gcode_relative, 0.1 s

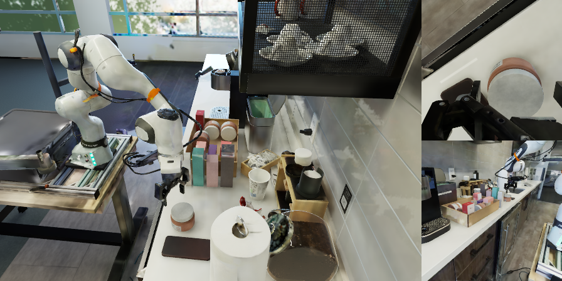R 502 -390 107, -1 -10 -99, 53 84 -9, 87. Camera 729 -1108 862, -10 83 -55, 99 12 0

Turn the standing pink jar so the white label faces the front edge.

G91 G1 X-0.3 Y-0.5 Z0.4 A0.8 B0.1 C-0.8 S87.3
